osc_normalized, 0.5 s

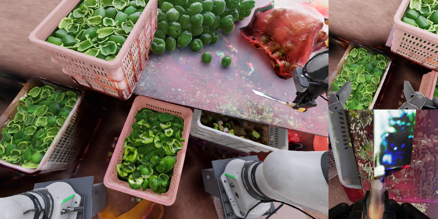R 285 -729 105, -25 -9 -97, 89 -42 -19, 28. L 346 442 399, 48 1 -88, 1 -100 -1, 89. Camera 87 -8 702, 36 -10 -93, -12 -99 6

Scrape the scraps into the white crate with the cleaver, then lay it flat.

[0.001, -0.002, -0.001, -0.004, -0.004, 0.004, 1.00, 0.000, 0.000, 0.000, 0.000, 0.000, 0.000, -1.00]
